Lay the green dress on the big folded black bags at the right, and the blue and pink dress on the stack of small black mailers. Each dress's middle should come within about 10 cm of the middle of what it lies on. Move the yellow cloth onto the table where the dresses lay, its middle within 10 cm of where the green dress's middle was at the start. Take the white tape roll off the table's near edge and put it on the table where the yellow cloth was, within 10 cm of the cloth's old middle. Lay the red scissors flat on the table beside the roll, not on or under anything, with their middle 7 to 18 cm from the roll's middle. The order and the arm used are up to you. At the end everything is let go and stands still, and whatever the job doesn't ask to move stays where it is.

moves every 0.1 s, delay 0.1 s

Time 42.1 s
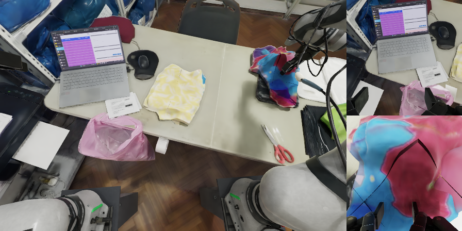C565 R662662392500600500589500546050e610537301 L404579321495587549600502506090e434532172

hold
R500485499 L507506498499501500491
R501470500 L514511495498502500491
R501456500 L521517493496502500493
R501462500 L520516493497502500500
R498461499 L523517492497502499500
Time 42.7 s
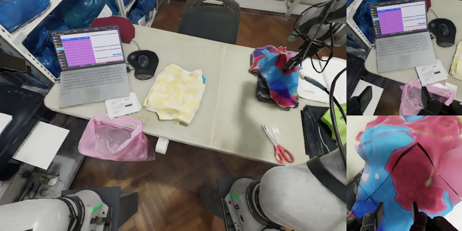C565 R662654392499600500588501547049e609534299 L406581320495588548600503505080e434532172

R494462498 L525518491497502499500
R491460497 L528520490496502499500
R480464495 L534525488495502499500
R470470494 L537528486495503499500
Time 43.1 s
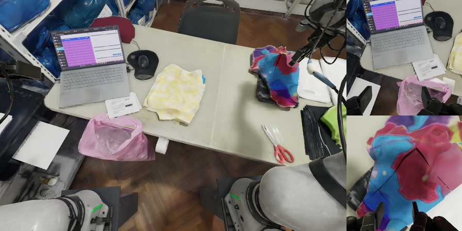C565 R661642392499600500588501547049e607529295 L412586319496589544600504501081e434533171

R460481491 L540531485494503499500
R454491490 L540532484494503499500
R452497488 L540532484494503499500
R453500489 L540532484494503499500
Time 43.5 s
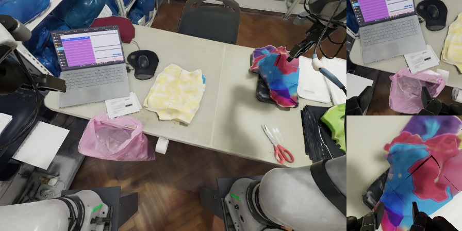C565 R649635390498600499588502547049e602523290 L422594316497592539600505497081e431533170

R455500490 L539532484494503499500
R457500492503501497500 L539532485494503499500
R458500493503501497500 L539533485494503499500
R458500493503501497500 L539534486493503500500
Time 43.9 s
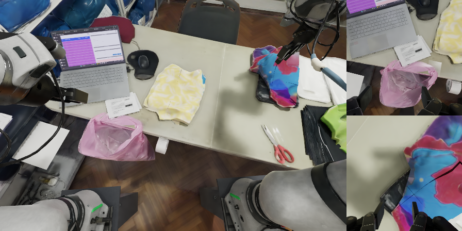C565 R635635386498600497588503547049e597519285 L433602312499594534600504492081e427533170

R457500493503502498500 L539534487493503500500
R458500494503502498500 L539534489493503500500
R458501495504502498500 L539534490493502499500
R458502495504501498500 L539535491494502499500
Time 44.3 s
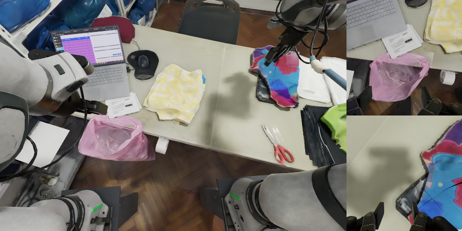C565 R621635383498600497588503547049e593515281 L444611307499596527599505487081e424531172

R458503495504501498500 L540535491494503499500
R458503495503501498500 L540536490494503500500e501472532
R458504496503501498500 L540536490493503500500e504471535
R458504497504500499500 L539535490493503500500
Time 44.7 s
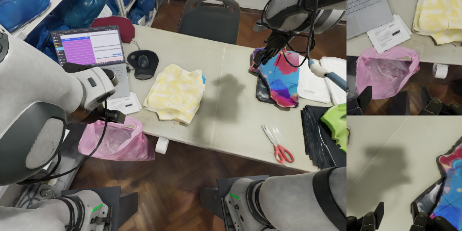C565 R607637379499600497588503548049e589513277 L454619304500598521598504482081e422524178

R458505498504500499500 L539534491493503500500
R458505497504500499500 L542533491493502499500
R458506497504501499500 L543533491493502499500
R458506498504501499500 L544534491493503499500
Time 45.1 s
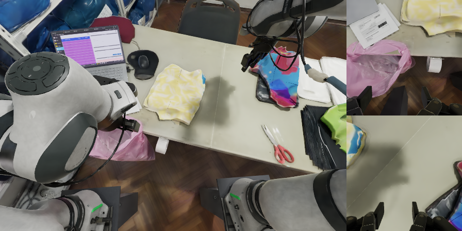C565 R594638376499600497587503549049e586512275 L464629300499599516597504478081e424518187

R458507498504500499500 L543535491492503499500
R458507499504500499500 L542537491492503499500
R458507499504500499500 L541539491491503499500
R457507499503500499500 L539541492491503499500
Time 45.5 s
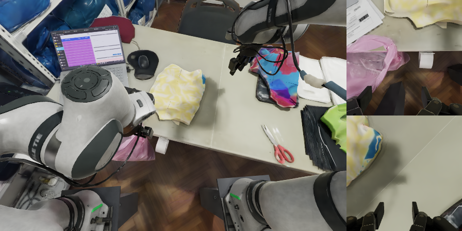C565 R580641373499600497586502550049e583511274 L473638297499600510596504473081e428511201

R457507499503500499500 L537543492492502499500
R456507500504501499500 L534545494492502499500
R456508500504501500500 L530546496494501499500
R456508500504501500500 L528547498496500499500
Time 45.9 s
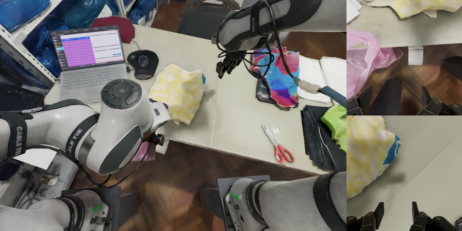C565 R567643370500600497586502552049e580511273 L482649294499600503595502469081e433506218

R456509500504500500500 L525549499497499499500
R456509501503500500500 L524550498498498498500
R455510502503500500500 L523551498497498497500
R454512503503500501500 L523551497496497496500
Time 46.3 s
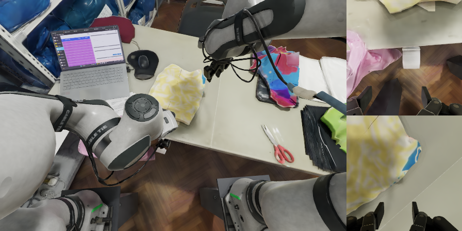C565 R554645367501600497585501553049e577511273 L487662293497600504594504467081e438507239

R454514504503501501500 L522553497496497496500
R454516504503501501500 L519554497496497496500
R466513507503501501500 L516541495496498497500
R470517508 L514527495497498498500
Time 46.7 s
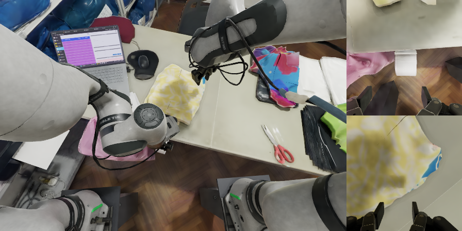C565 R541647364501600498584501554049e574512274 L490675293499600502595502468081e440512262

R474519510 L512513498
R475521511 L509503501
R480518512 L507499501
R484519513 L506499500
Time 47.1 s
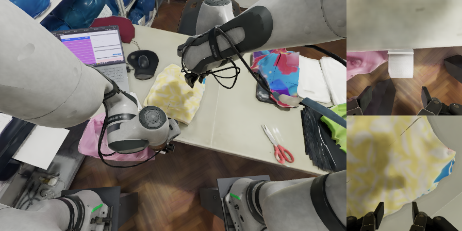C565 R535651362501600498584501554049e573513276 L492680292499600499595501470081e443516270

R488518514 L504499500
R489518515 L503500499
R490518515
R490517515
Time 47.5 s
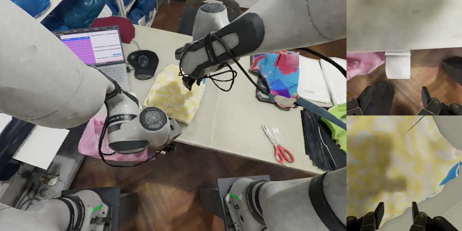C565 R534654362501600498584501554049e572514278 L493680292500600500595500470081e443516269

R490516515
R490516515
R490515515
R490512515
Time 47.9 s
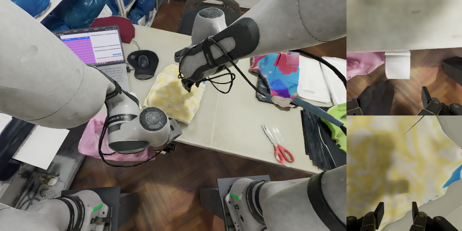C565 R533658361500600498584501554049e571515280 L493680292500600500595500470081e443516269

R491509516
R492507516
R493506516
R493506515
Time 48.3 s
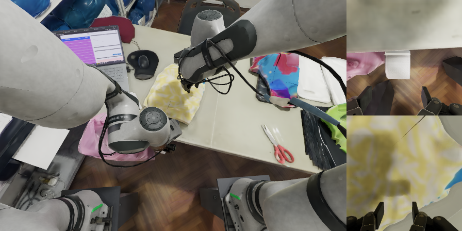C565 R532659361500600498584501554049e571516281 L493680292500600500595500470081e443516269

R493506515
R494506513
R497505509
R499503506
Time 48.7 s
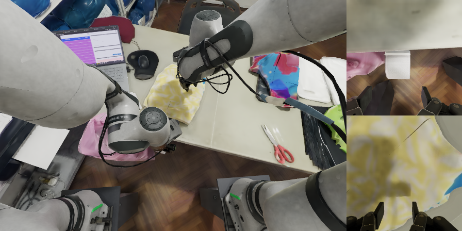C565 R531660364500600500585500553049e570517283 L493680292500600500595500470081e443516269

R500501502
hold
R501498499
R501498498
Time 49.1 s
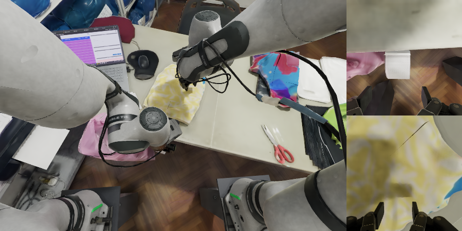C565 R531661366500600500585500553049e569518284 L493680292500600500595500470081e444517270

R501498498
R501498498
R501498498
R501498498
R501498498
R501498498
R500510494500501499500 L500514501
R498522489500504499500 L499529502500499501500
R498528490500503499500 L500543502
R498531492 L503552501
R499524497 L506550501
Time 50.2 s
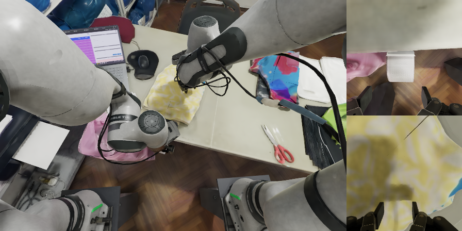C565 R530664363501600500586499551049e569518285 L492686292500600501595500470081e448520273

R500516501 L506544502
R499510502 L506530504
R498508502 L506517505
R498508502500501501460 L505507506501500500460
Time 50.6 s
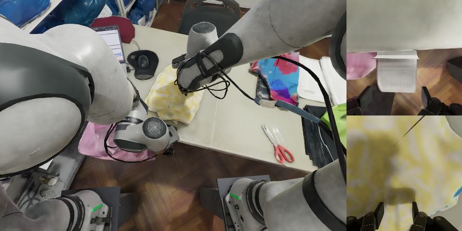C565 R531668362501600500586499551049e568520287 L492698291499600499595501470081e458529278

R498508502500501501460 L504502507501499499460
R498507503500501501460 L504500506501499499460
R499506502499501501464 L503499505501499499460
R502506502499501500474 L503500503501500500460
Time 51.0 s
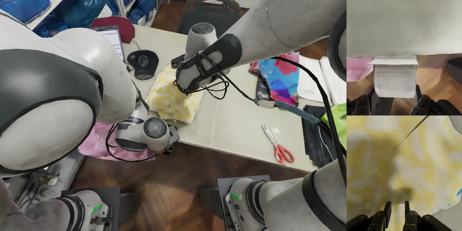C565 R530668363501600501586499551021e568520287 L493699292500600499596500470055e460531279

R499506500499500501484 L500501503501500501460
R496506498499499501491 L500501503501500501460
R496505498499499501491 L500501502500500501460
R496503498499499501491 L500501502
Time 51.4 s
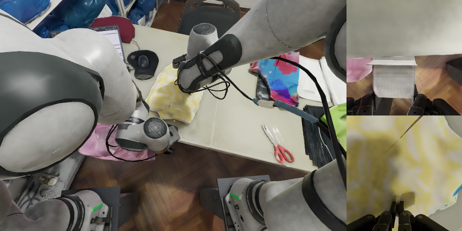C565 R531669363501600501587499550009e568520287 L493699292500600500596500471051e460531279

R496503498 L500501503
R496503499 L500501503
R496503498 L500501503
R496502499 L500501503
R499497499 L497500491
R501491499 L493498479
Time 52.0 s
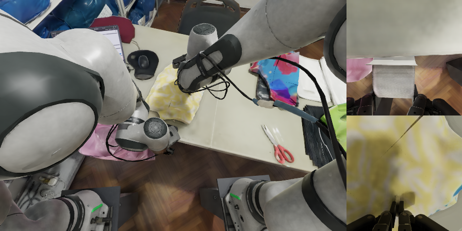C565 R531669363501600501587499550009e568520287 L493699292500600500596500471051e461531279

R503486499 L492484475
R506481498 L491470470
R506481498 L490470470
R507477498 L490455471
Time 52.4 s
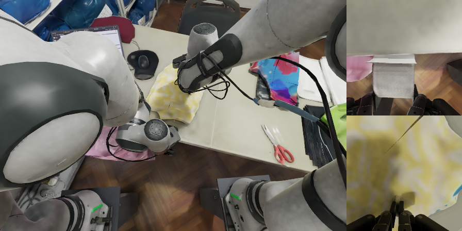C565 R531669363500600501586499550009e568520287 L493698291499600501596501471051e461529277

R509474498 L491442474
R510472498 L488439485
R510474497 L482437494
R510476497 L477441496
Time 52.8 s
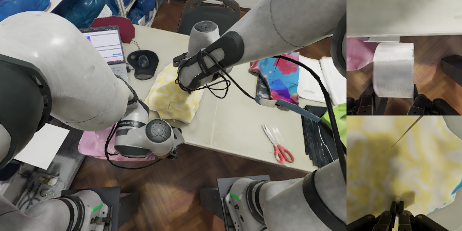C565 R531667364500600501586500550009e568520287 L496687286501600499596499473051e451521272

R509480496 L475447496502503501490
R509482495 L473462496502503502490
R509483495 L471470495503503503490
R509483495 L472476495502503504490
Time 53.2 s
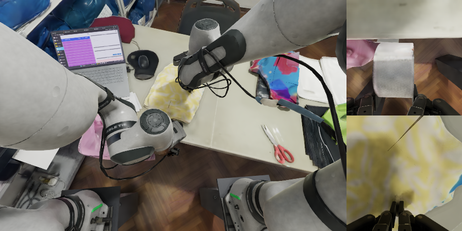C565 R531665364500600501586500551009e569519286 L497673286503600498596496473051e441512260

R508484495 L475478496502503504490
R507488495 L475480498503503504490
R504492496 L475483500503503504490
R501497497 L475486501503503504490
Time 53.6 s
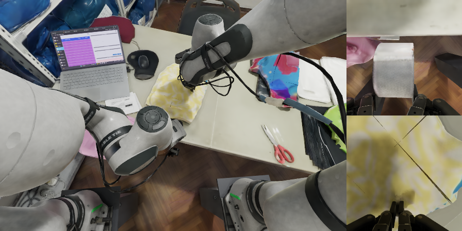C565 R533662363500600500586500551009e570517283 L497667284503600498596496473051e440508248

L477488500503503504490
R498502500 L479489499502503503490
R498503501 L480490498502503503490
R498503501 L480492498502502503490
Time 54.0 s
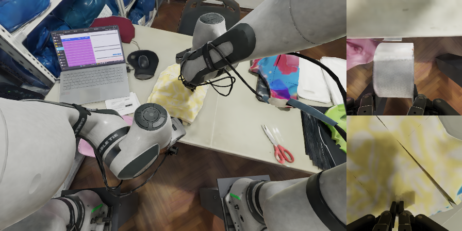C565 R534661363500600500586500551009e571516282 L496663285502600499596497472051e440507240

R498503501 L480495499502502503490
R498503501 L479497499501502503490
R498502502 L479499499501502503490
R498502502 L480500498
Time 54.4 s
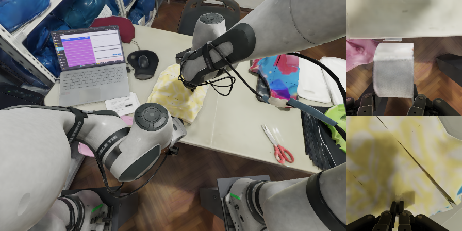C565 R534661363500600500586500551009e571516282 L496661285502600500596498472051e440506236

R498502502 L480500498
R498502502 L483500499
R498502502 L488499500
R499502502 L494499500
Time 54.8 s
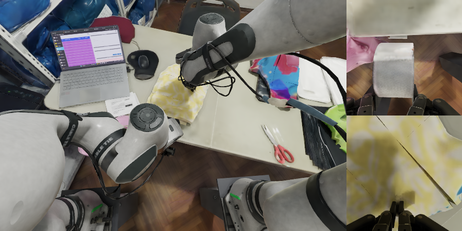C565 R534661362500600500586500551009e571516282 L491661285500600500596500471051e439506234

R499501502
R499501503
R499500503 L502501499
R499500502 L502501499
